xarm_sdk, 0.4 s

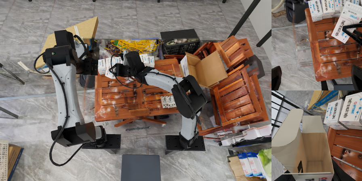R 364 174 168, 35 81 -47, 39 -58 -72, 37. L 271 278 304, 44 0 -90, 0 -100 -1, 98. Camera -136 36 883, 46 1 -89, 2 -100 0
right.set_servo_cartesian([363.9, 174.2, 168.1, -122.9, -31.0, -4.7])
right.set_gripper_position(320)
left.set_servo_cartesian([271.1, 277.6, 303.6, -179.6, -26.2, -0.4])
left.set_gripper_position(850)

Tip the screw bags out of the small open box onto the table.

right.set_servo_cartesian([362.2, 208.4, 133.1, -136.2, -51.5, 4.9])
right.set_gripper_position(287)
left.set_servo_cartesian([271.2, 277.6, 303.8, -179.6, -26.2, -0.4])
